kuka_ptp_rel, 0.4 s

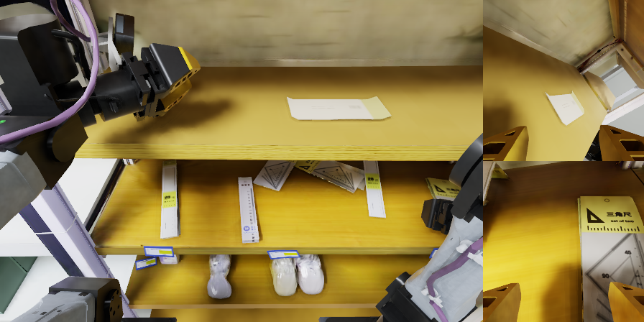R joints -61 81 20 14 -42 -33, 236 -427 50, 84 -12 -53, -17 -99 -3, 58. L joints -3 43 43 -1 50 -50, 247 89 350, 60 -80 -1, -50 -39 77, 45. Camera -155 6 526, 76 1 -65, 0 -100 -1

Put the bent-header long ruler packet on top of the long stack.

R: PTP_REL {A1 12.25, A2 -5.97, A3 -12.11, A4 16.49, A5 8.57, A6 11.74}
R: GRIP(58.2)
L: GRIP(45.5)
